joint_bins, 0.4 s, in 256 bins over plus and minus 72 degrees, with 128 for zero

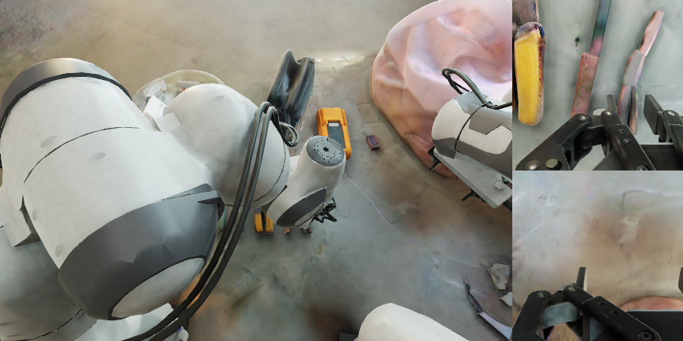R joints -24 -17 7 -152 2 134 27, 386 -375 182, 0 1 -100, 73 69 0, 87. L joints -55 15 8 -145 -5 159 117, 319 -76 22, 0 -1 -100, 32 -95 1, 33. Camera 1 -4 853, 47 8 -88, 14 -99 -1

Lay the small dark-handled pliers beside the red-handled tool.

128 128 128 128 128 128 128 254 129 107 130 127 136 108 124 212
